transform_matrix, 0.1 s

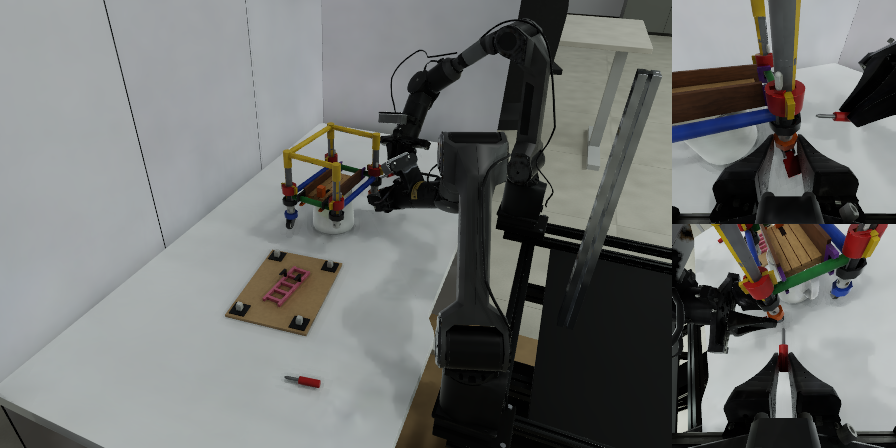R 291 -226 81, 9 67 -74, 90 -37 -23, 11. L 296 -131 54, 84 -36 -41, -39 -92 1, 29. Camera -31 842 643, 34 -77 -55, -91 -41 0
right matrix: 0.431 0.898 0.086 0.291 0.644 -0.373 0.667 -0.226 0.631 -0.233 -0.740 0.081; gripper: 0.011
left matrix: 0.381 -0.393 0.837 0.296 -0.157 -0.920 -0.360 -0.131 0.911 0.005 -0.412 0.054; gripper: 0.029

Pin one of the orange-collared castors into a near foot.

right matrix: 0.243 0.969 0.040 0.297 0.745 -0.213 0.632 -0.216 0.621 -0.124 -0.774 0.080; gripper: 0.000
left matrix: 0.381 -0.393 0.837 0.296 -0.158 -0.920 -0.360 -0.131 0.911 0.005 -0.412 0.054; gripper: 0.019
